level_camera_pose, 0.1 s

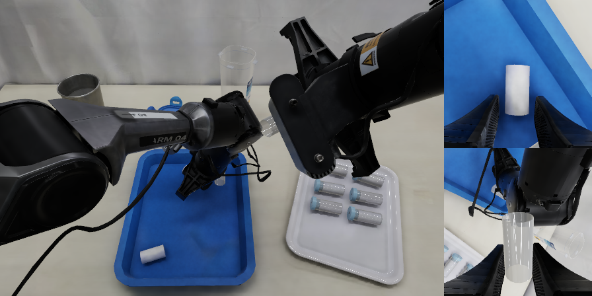R 82 237 273, -35 78 51, -45 -62 64, 22. L -43 486 377, -30 91 28, 57 -7 82, 31. Camera 506, 0 73 68, 100 -1 0
R521559318465578551455438564022 L489622344470591528557493582031

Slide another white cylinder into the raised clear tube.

R521559318465578551455438564000 L489622344470591528557494582011
